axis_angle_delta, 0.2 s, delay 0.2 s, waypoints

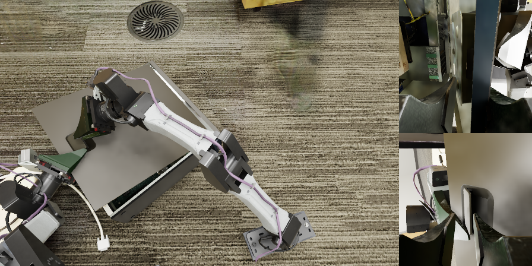R 437 230 294, 17 90 -41, 13 -43 -89, 25. L 389 244 264, 73 -68 -7, 4 -6 100, 28. Camera 60 1 966, 37 -13 -92, -32 -95 0

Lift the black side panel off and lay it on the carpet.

right position: 1.2 -4.9 2.6; rotation: -0.61 -0.64 -0.46 2.7; gripper: 2.4
left position: 0.1 0.0 0.2; rotation: -0.32 -0.47 -0.82 0.2; gripper: 0.0
